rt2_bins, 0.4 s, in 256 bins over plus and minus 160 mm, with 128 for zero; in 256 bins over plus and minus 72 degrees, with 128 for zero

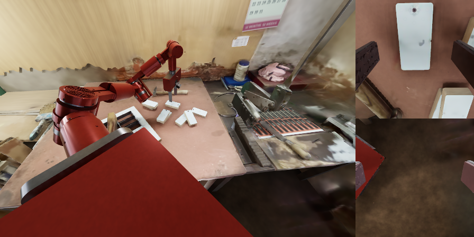R 369 -404 144, 22 4 -97, 61 -79 10, 94. L 522 520 83, 0 0 -100, -92 -39 0, 73. Base. Head 46 47. Camera 95 42 559, 48 48 -74, 71 -70 1

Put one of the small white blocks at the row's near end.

0 128 128 128 128 128 128 0 125 129 87 128 128 129 56 128 128 128 128 128
